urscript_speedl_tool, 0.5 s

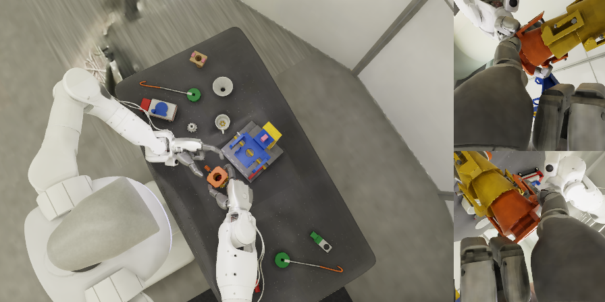R -33 1110 75, -53 75 39, -66 -8 -75, 67, tips -56 -59 199, -55 -139 198, -23 -77 97, -4 -81 91, 15 -88 82. L -64 1128 122, 64 9 -76, 75 11 65, 82, tips -56 52 200, -55 150 198, -21 75 100, -1 76 94, 18 83 84. Camera 1322, 0 99 16, 100 0 0

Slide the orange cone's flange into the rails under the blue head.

speedl(in_tool([-0.001, -0.003, -0.015, 0.15, 0.00, 0.17]), a=5) # right
rq_move(191) # right
set_thumb([0.000, 0.000, 0.000]) # right
set_index([0.000, 0.000, 0.000]) # right
set_middle([0.000, 0.000, 0.000]) # right
set_ring([0.000, 0.000, 0.000]) # right
set_little([0.000, 0.000, 0.000]) # right
speedl(in_tool([0.002, 0.002, -0.001, -0.01, 0.01, -0.01]), a=5) # left
rq_move(34) # left
set_thumb([0.000, 0.000, 0.000]) # left
set_index([0.000, 0.000, 0.000]) # left
set_middle([0.000, 0.000, 0.000]) # left
set_ring([0.000, 0.000, 0.000]) # left
set_little([0.000, 0.000, 0.000]) # left
